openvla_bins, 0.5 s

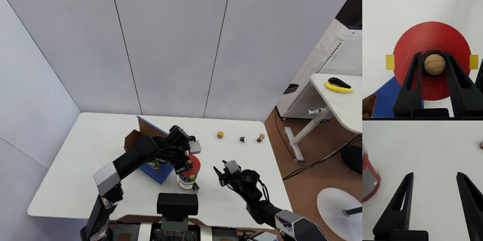R 179 207 780, -44 -41 80, 86 -44 24, 50. L 33 174 689, 56 40 72, 23 77 -60, 28. Camera 853, 3 -62 -78

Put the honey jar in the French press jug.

158 96 168 116 129 117 132 128 128 128 128 127 128 0
